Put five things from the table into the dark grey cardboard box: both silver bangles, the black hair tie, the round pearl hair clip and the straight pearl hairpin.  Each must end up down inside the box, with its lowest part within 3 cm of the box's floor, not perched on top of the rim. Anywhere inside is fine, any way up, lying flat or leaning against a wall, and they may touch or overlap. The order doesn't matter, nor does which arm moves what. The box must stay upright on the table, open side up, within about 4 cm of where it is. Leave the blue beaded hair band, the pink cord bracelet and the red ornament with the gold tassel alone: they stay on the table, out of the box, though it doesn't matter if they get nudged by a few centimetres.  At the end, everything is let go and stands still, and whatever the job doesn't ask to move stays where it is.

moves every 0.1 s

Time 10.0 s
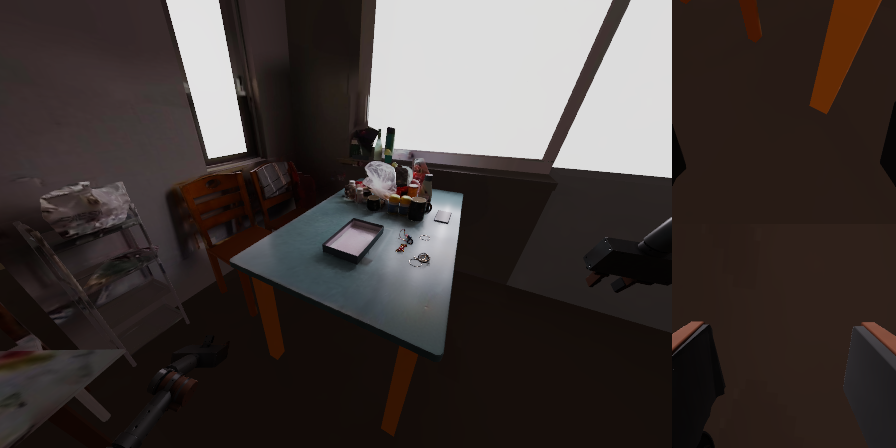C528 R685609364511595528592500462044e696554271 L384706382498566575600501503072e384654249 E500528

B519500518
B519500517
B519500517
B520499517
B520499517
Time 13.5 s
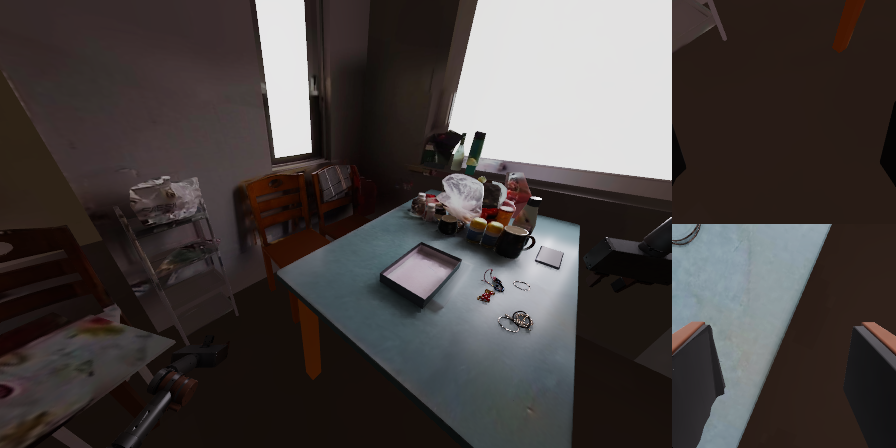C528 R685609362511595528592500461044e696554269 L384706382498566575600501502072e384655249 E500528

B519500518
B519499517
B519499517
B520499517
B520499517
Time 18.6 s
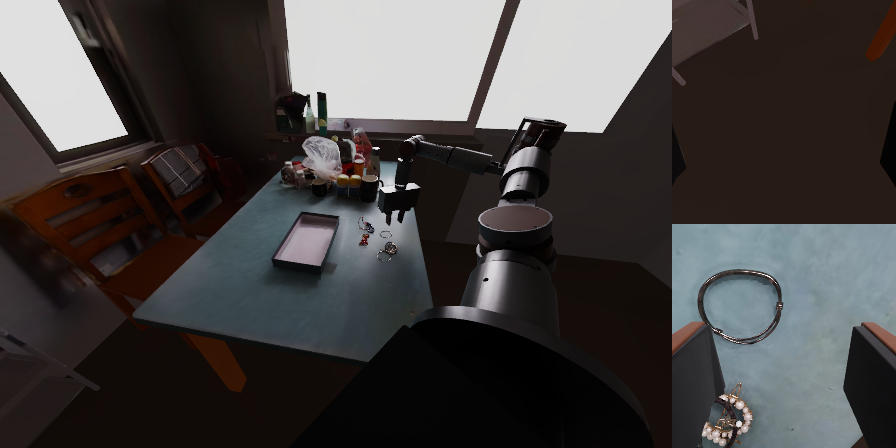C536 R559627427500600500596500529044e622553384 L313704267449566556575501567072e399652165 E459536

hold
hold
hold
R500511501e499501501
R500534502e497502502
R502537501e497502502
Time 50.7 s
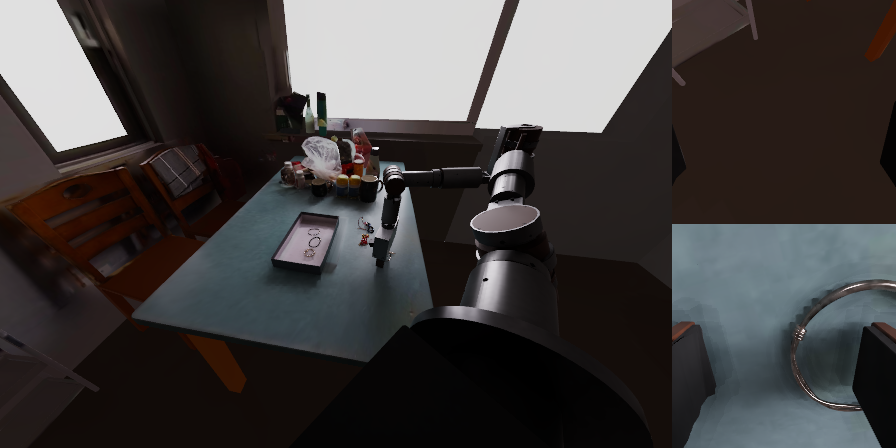C536 R541640387499600500543500590051e617556388 L313704267449566556575501567072e399652165 E459535

R500500500500500500460
R500500499500500500460
R500500499500500500469
R500500500500500500489
hold
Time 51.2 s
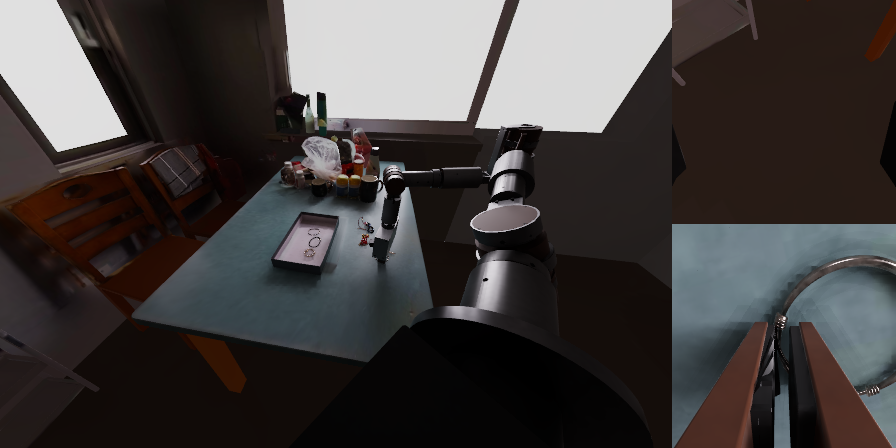C536 R541640387499600500543500590004e617556388 L313704267449566556575501567072e399652165 E459535

hold
R500493500
R500487500
R494474503
R488463505
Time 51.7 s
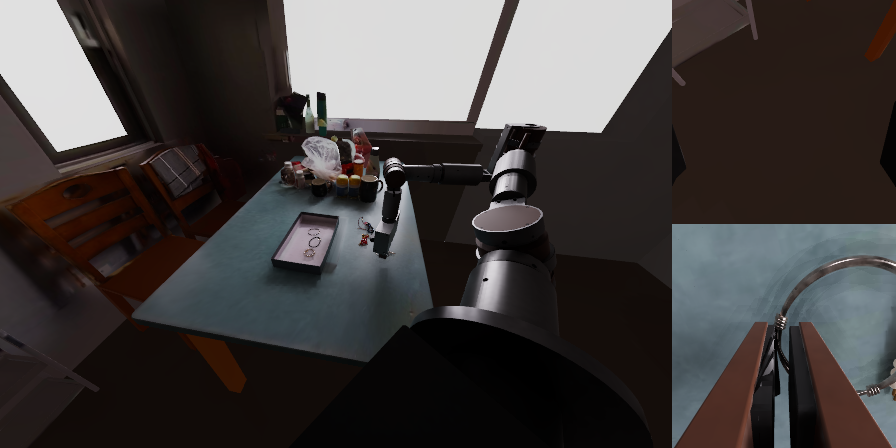C536 R540632387501600500543500590004e616556388 L313704267449566556575501567072e399652165 E459535

R477458508
R471457511
R480475507
R493493501
hold
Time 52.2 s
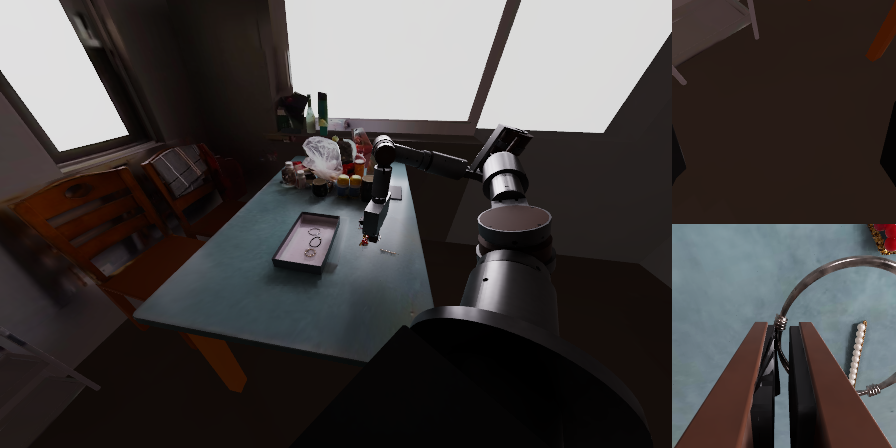C536 R532619390499600500543500590004e607559393 L313704267449566556575501567072e399652165 E459535

hold
hold
R495499504e495501502
R481499513501501501497e484506507
R463498522502502503497e469511513
R447498528502503504497e454516516
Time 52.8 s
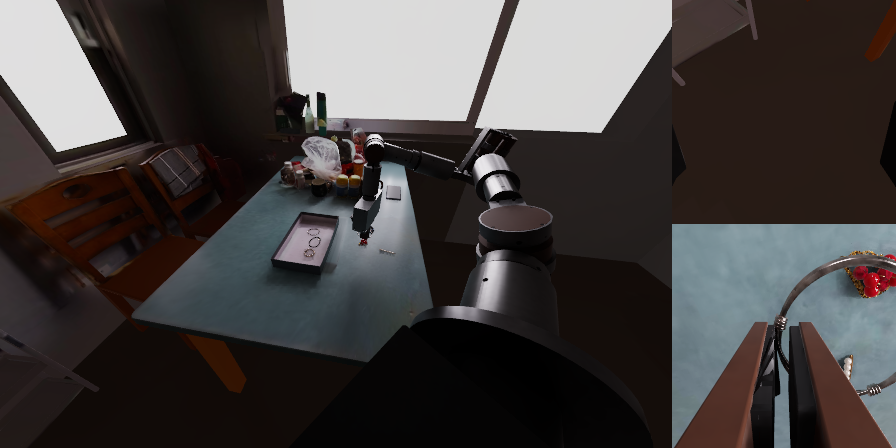C536 R525619396498600502545500589004e601561396 L313704267449566556575501567072e399652165 E459535

R436498530501504504497e442517515
R428499527500504503497e430517513
R427501519499504502497e426515507
R426502511499504500497e422513501
R432504503498504498497e424510494
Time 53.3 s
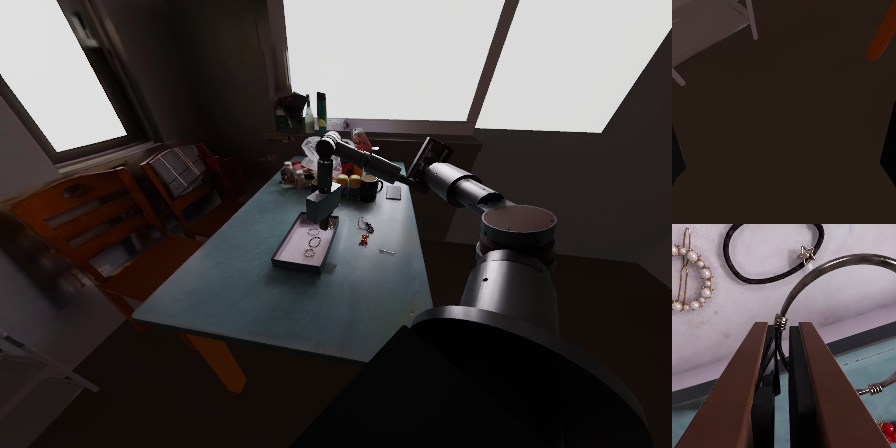C536 R485620409495600502554500584004e562570400 L313704267449566556574501567072e399652165 E459535

R440505495498503497497e431506489
R451505490498502497497e443504487
R464503489498501497497e457502488
R480502492e475500492
R492500495e491500497
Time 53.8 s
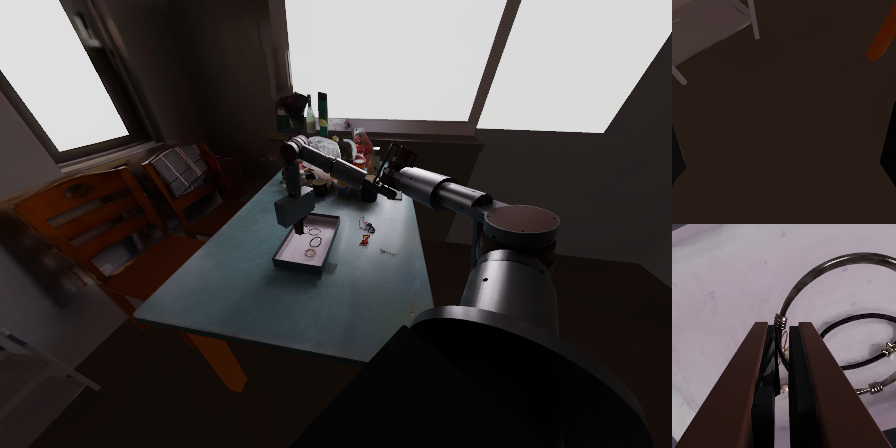C536 R466622405500600500556500583003e539572395 L313704267449566556575501567072e399652165 E459535

hold
hold
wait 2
R499515500e502505500
R499542500e506515500
R502548500e508517499
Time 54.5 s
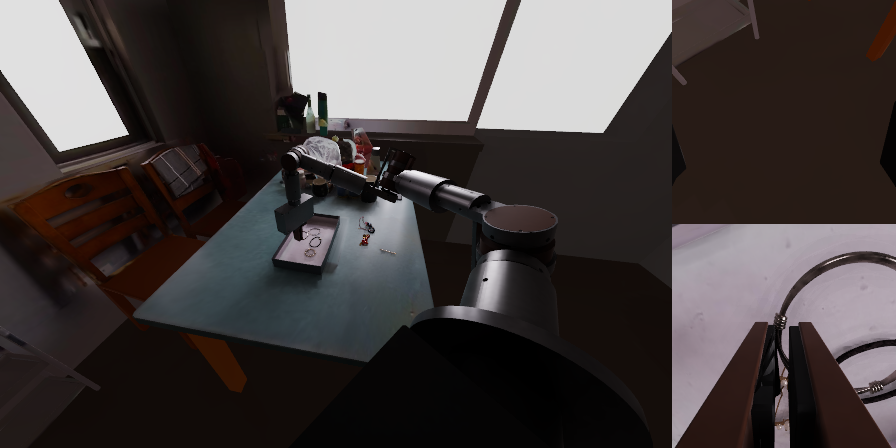C536 R465633406499600500556500583003e539575395 L313704267449566556575501567072e399652165 E459535

R504525499e504509500
R502506499
hold
hold
hold
R500499500500500500531
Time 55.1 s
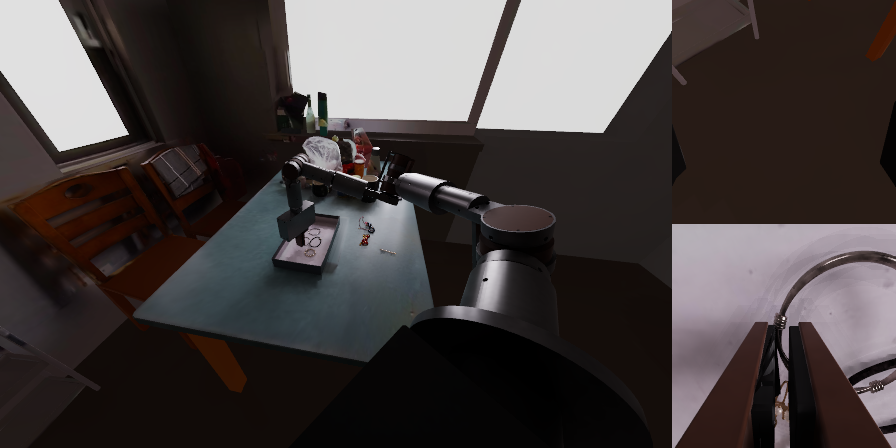C536 R466637406500600500556500583010e541577395 L313704267449566556575501567072e399652165 E459535

R500499500500500500531
R500500500500500500517
hold
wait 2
R500483501
R500468501
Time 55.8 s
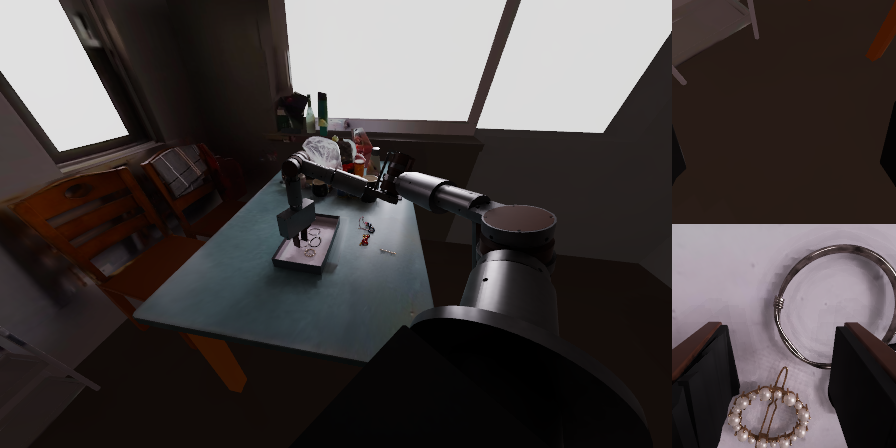C536 R466633406500600500556500583033e541575395 L313704267449566556575501567072e399652165 E459535

R507459500
R517457499
R512474500
R502493501
hold
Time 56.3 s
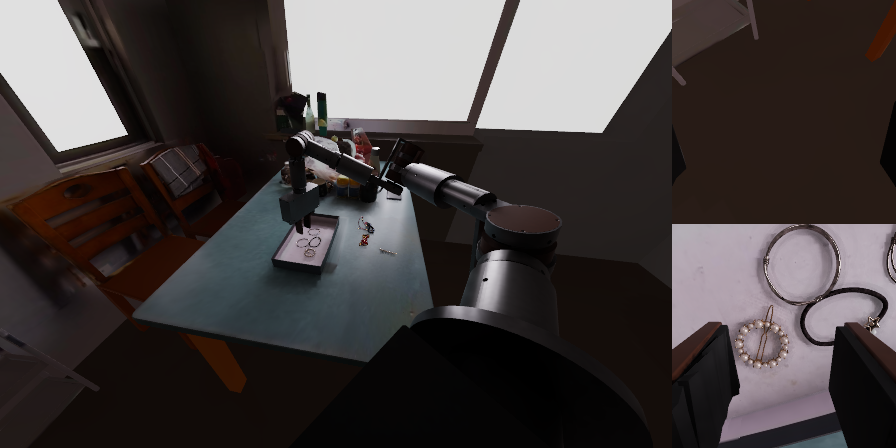C536 R470619405499600500556501583033e544569397 L313704267449566556575501567072e399652165 E459535

hold
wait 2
R504500502e504499501
R514501508501499501500e516499505
R528503514502499502500e533499508
R542505519502498502500e548498509
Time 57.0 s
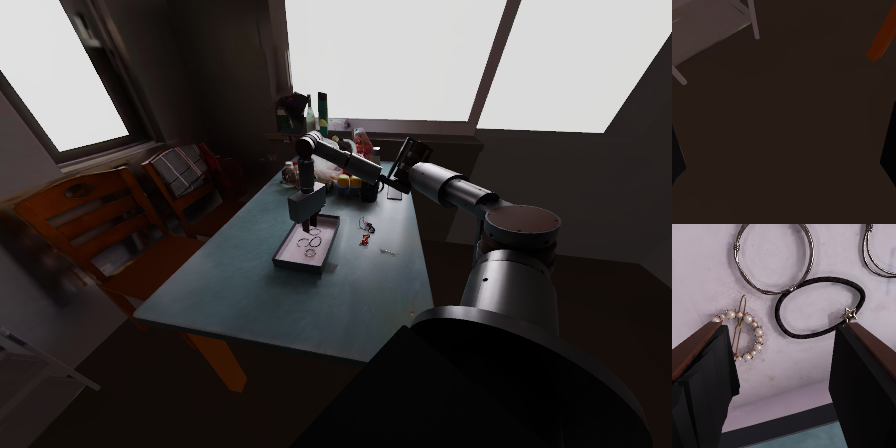C536 R478620409497600502555500584033e554568399 L313704267449566556575501567072e399652165 E459535

R554507519502497501500e559495508
R564508516502497500500e569492504
R570507510502497500500e574490498
R577507502501496500500e580486492
R578507493500496499500e578482484
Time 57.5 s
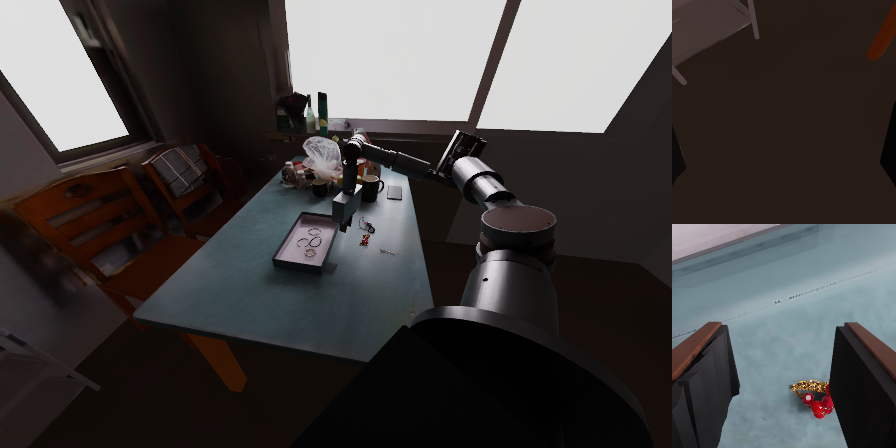C536 R513624413495600504548499588033e590563398 L313704267449566556575501567072e399652165 E459535

R574506485500497498500e571480479
R570505478499497497500e565479474
R562504475498498497500e555479473
R549502476498499498500e544482474
R534500481498499499500e530487480
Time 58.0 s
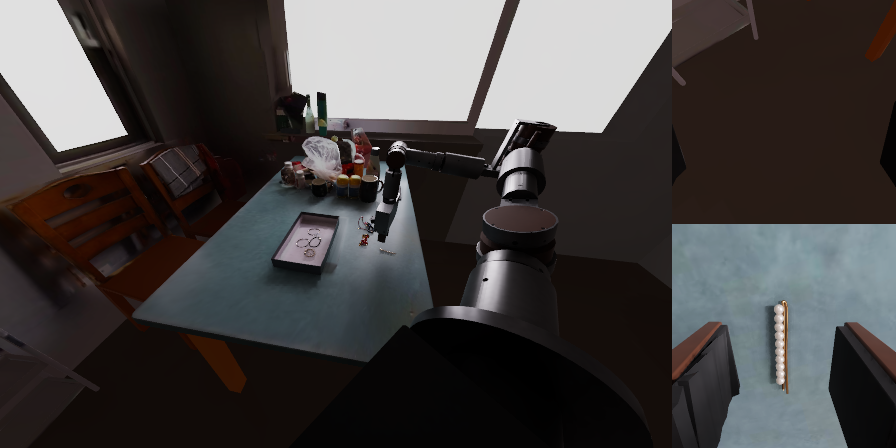C536 R545626402499600501544499590033e619554386 L313704267449566556575501567072e399652165 E459535

R520499488e518491487
R508499495e507495495
R503500498
hold
hold
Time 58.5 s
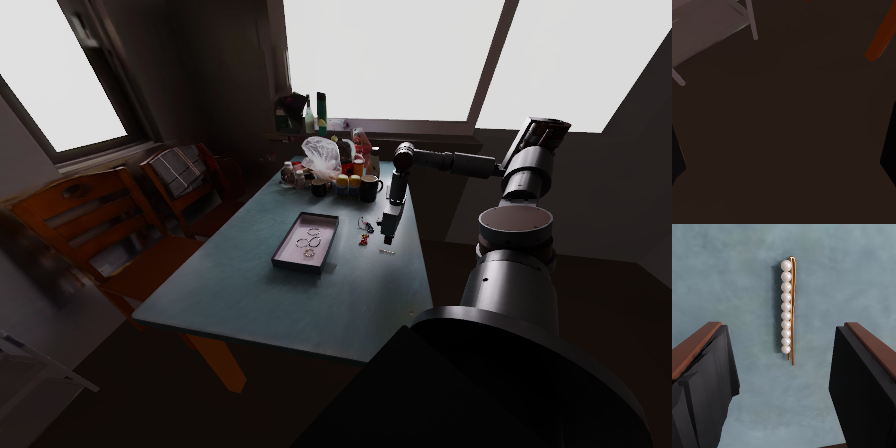C536 R548626399500600500543500590033e623552384 L313704267449566556575501567072e399652165 E459535

hold
R500513501e499500501
R501537502e498501502
R504542499e498501502
R505522498e498500501
R502505499
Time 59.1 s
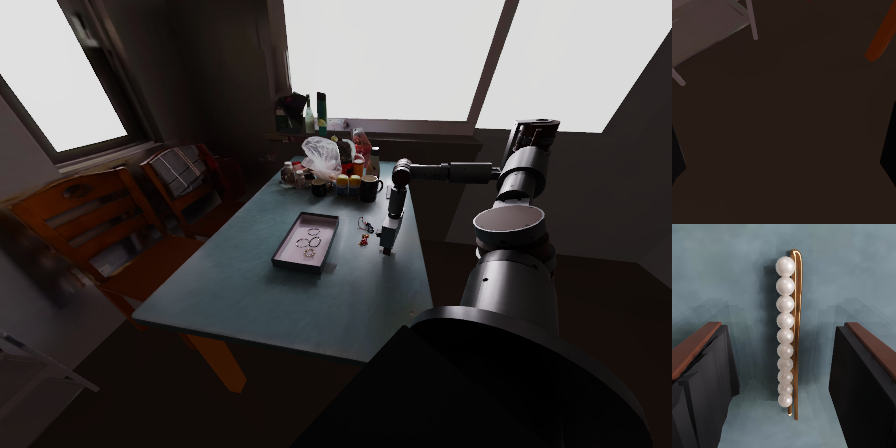C536 R549639399500600500543500590033e623552384 L313704267449566556575501567072e399652165 E459535

hold
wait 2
R500501500
hold
R500501500
R500502500
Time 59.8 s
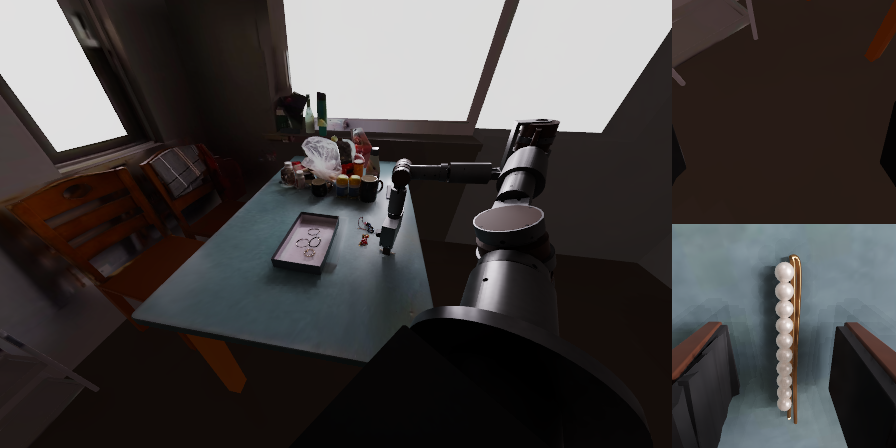C536 R548639399499600500543500590033e623552384 L313704267449566556575501567072e399652165 E459535

hold
R501501500
R501501500
R500501500
R500501500
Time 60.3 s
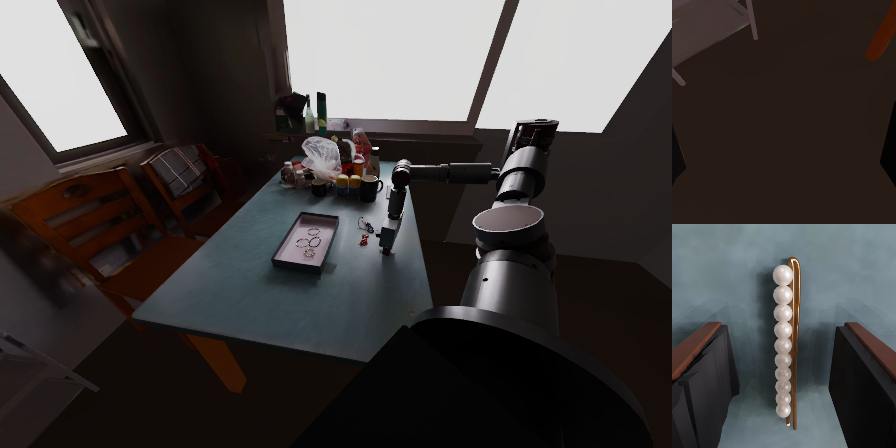C536 R548640400499600500543500590033e622552384 L313704267449566556575501567072e399652165 E459535

R500501499
R500501500
R500500500
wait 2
R500498500
R501498500
R501499500
R500499500500500500466
R500500499500500500466
R500500500500500500487
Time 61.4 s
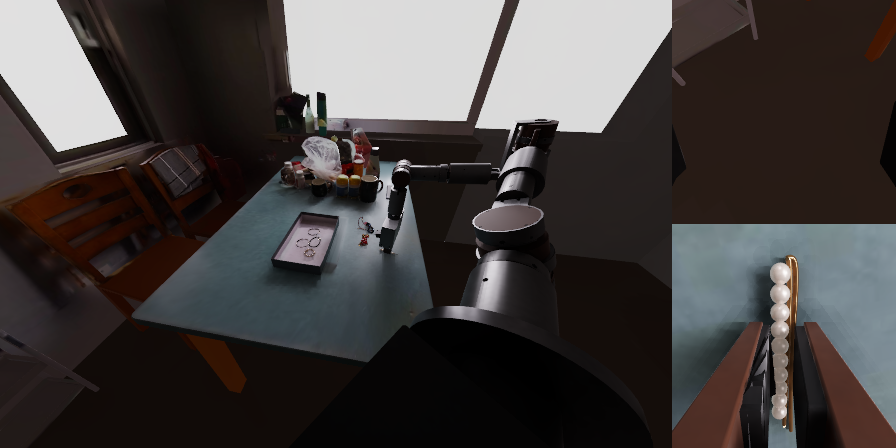C536 R548640399499600500543500590007e622552384 L313704267449566556575501567072e399652165 E459535

R500500500500500500494
R500500500500500500494
R500500500500500500494
R500493500
R500487500
R494474501
R487463502
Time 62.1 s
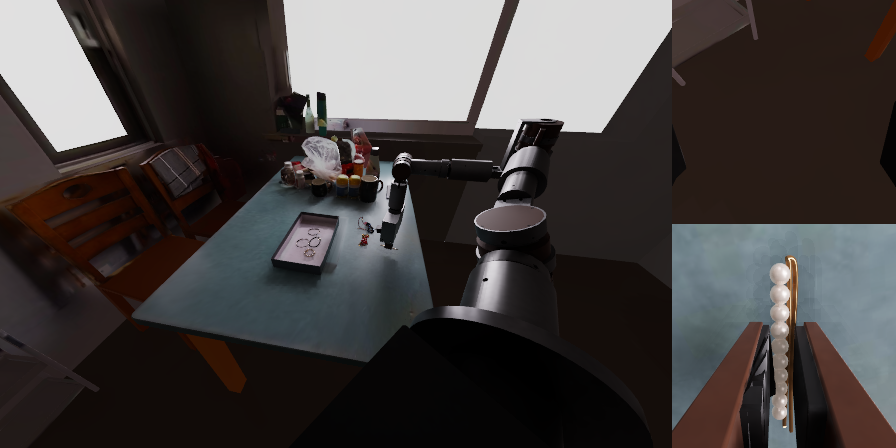C536 R548632399500600500543500590007e622552384 L313704267449566556575501567072e399652165 E459535

R477458505
R470459506
R479475503
R492493501
hold
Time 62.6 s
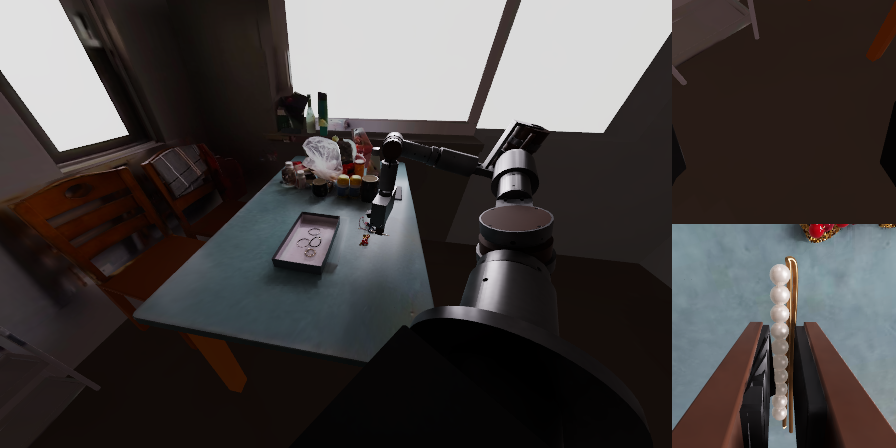C536 R539619401499600500543500590007e614555389 L313704267449566556575501567072e399652165 E459535

hold
hold
R495499502e495502503
R482500507501498500494e483507510
R463502511501497501494e466512517
R445503512501496502494e449517522
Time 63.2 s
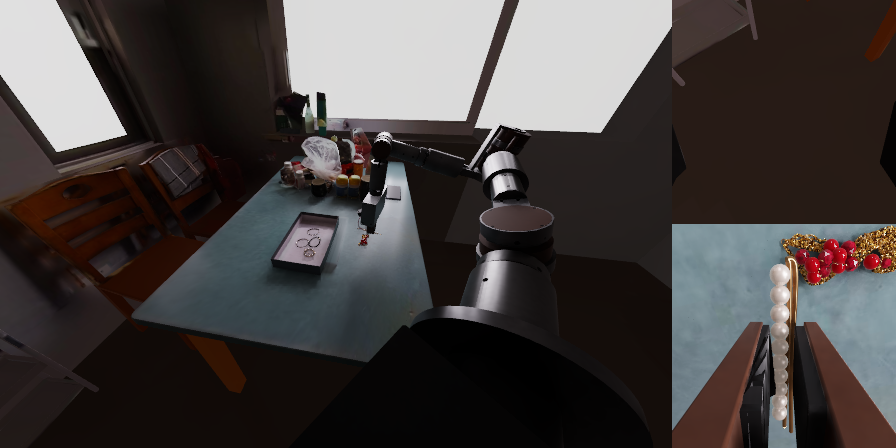C536 R528620405499600501541499591007e603559394 L313704267449566556575501567072e399652165 E459535

R431503510501495502494e435521522
R423503503500495501494e425521518
R417502495500495501494e416521512
R416502485499494501494e414519503
R421502477499494500494e417516495
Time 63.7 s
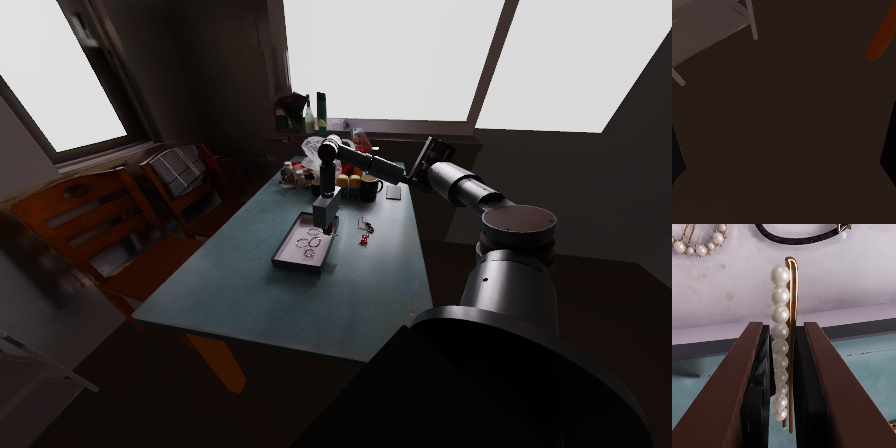C536 R488622404498600501533499594007e564570400 L313704267449566556574501567072e399652165 E459535

R430501471499495499494e424512489
R442500470498496498494e436508485
R457500474499496498494e451504486
R475500483e472502491
R490499492e490501496
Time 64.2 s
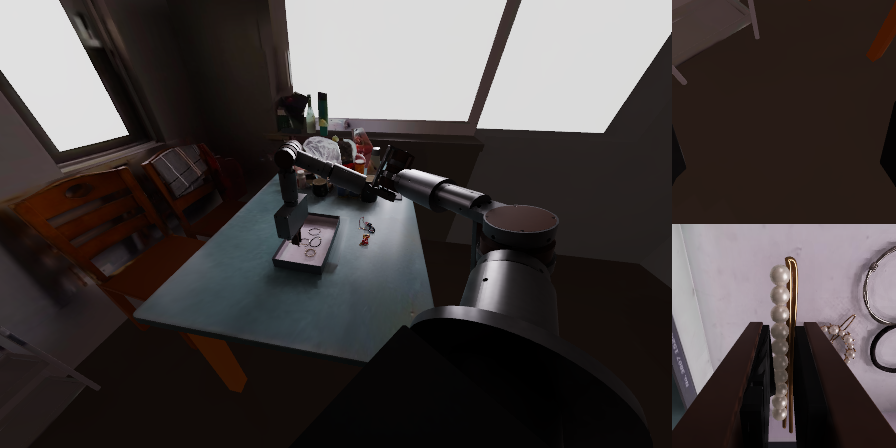C536 R465623392500600500527500596007e538574395 L313704267449566556575501567072e399652165 E459535

R498499499
hold
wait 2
R500515500e503506500
R500542500e508516500
R502547499e509517499
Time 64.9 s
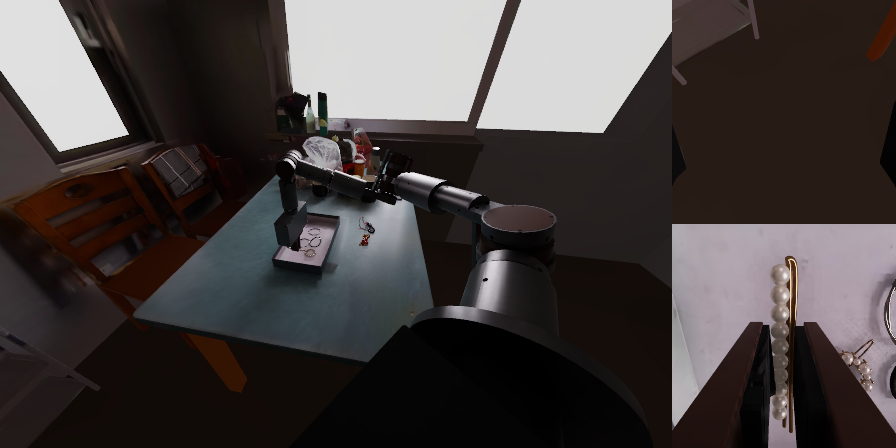C536 R464630392499600500527500596007e539576395 L313704267449566556575501567072e399652165 E459535

R503525499e505509500
R502506500
hold
hold
hold
R500500500500500500524
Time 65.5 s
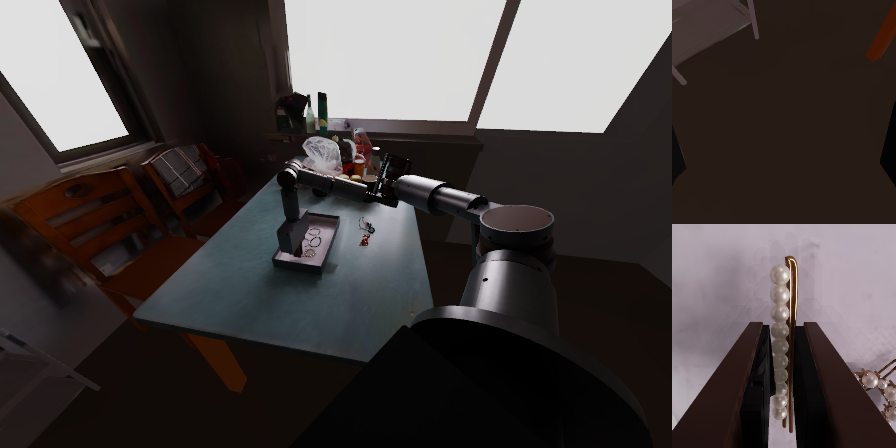C536 R465637392500600500527500596012e540579395 L313704267449566556575501567072e399652165 E459535

R500500500500500500524
R500499500500500500513
hold
hold
hold
R500484500
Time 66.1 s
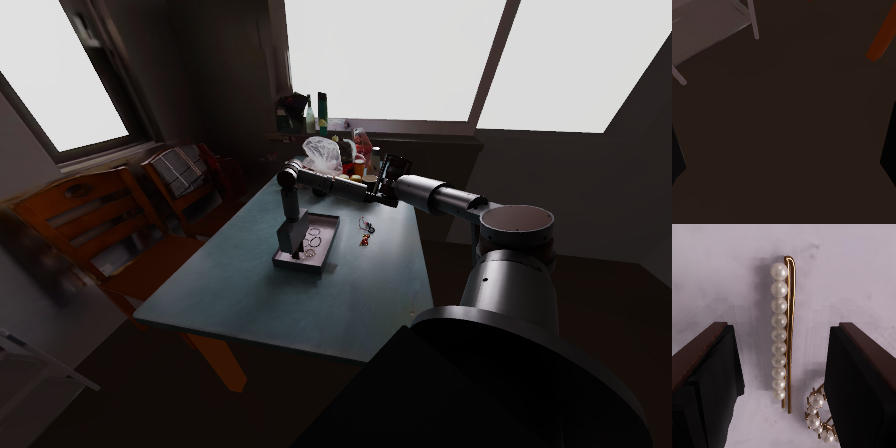C536 R466636392500600500527500596030e540578395 L313704267449566556575501567072e399652165 E459535

R500468500
R505460495
R513458489
R517460487
R519463486
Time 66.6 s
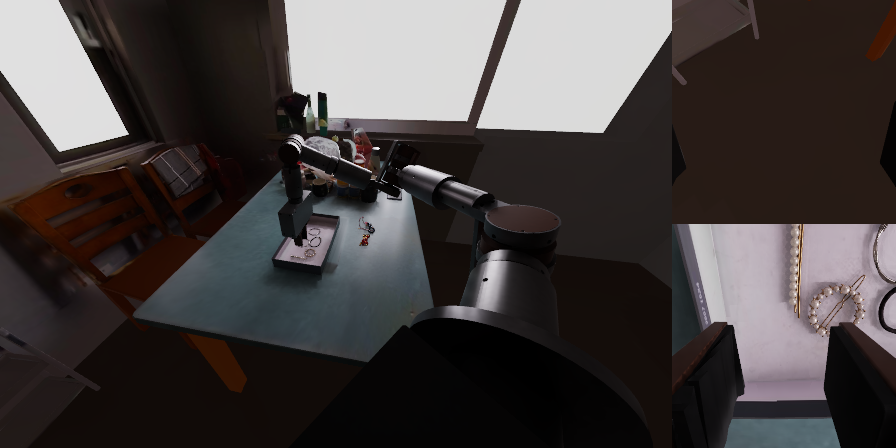C536 R471616387501600500527500596030e541570396 L313704267449566556575501567072e399652165 E459535

R511479492
R501495500
hold
hold
hold
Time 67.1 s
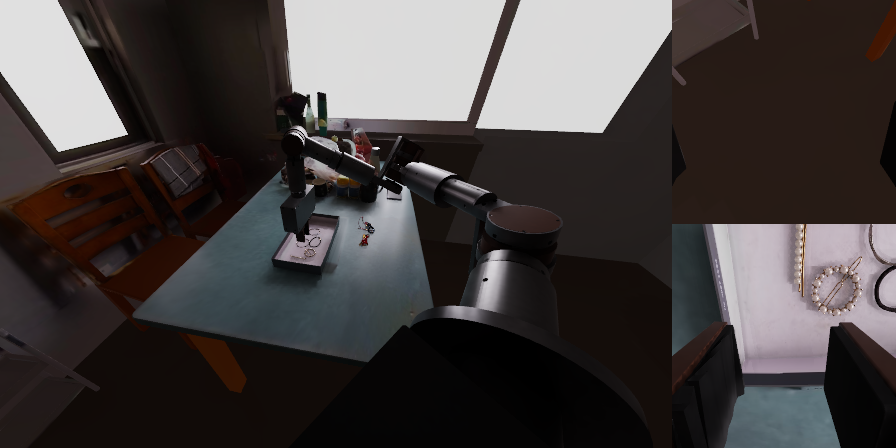C536 R473612386500600500527500596030e543568397 L313704267449566556575501567072e399652165 E459535

hold
hold
hold
hold
hold
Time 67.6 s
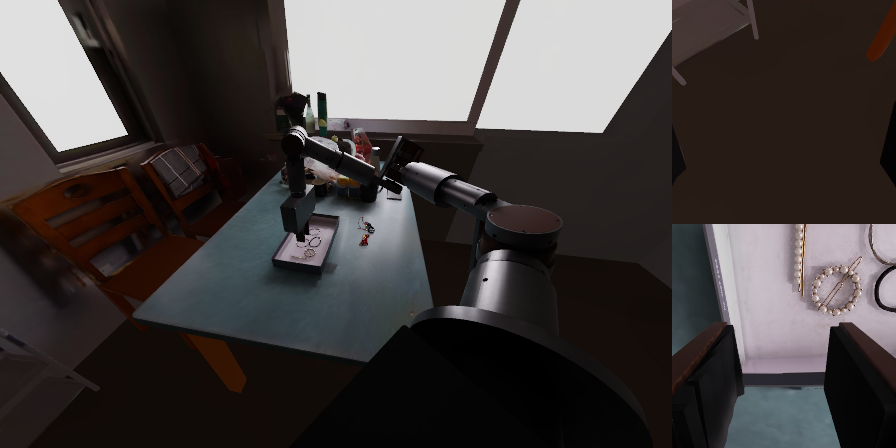C536 R473612386500600500527500596030e543568397 L313704267449566556575501567072e399652165 E459535

hold
hold
hold
hold
hold
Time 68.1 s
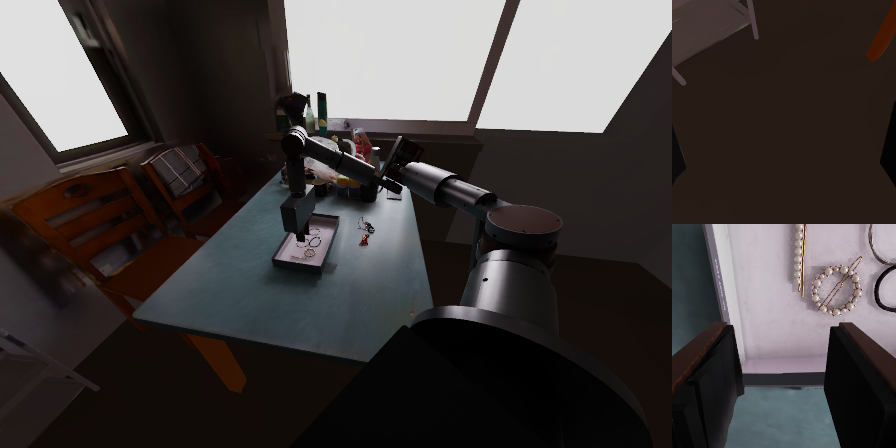C536 R473612386500600500527500596030e543568397 L313704267449566556575501567072e399652165 E459535

done
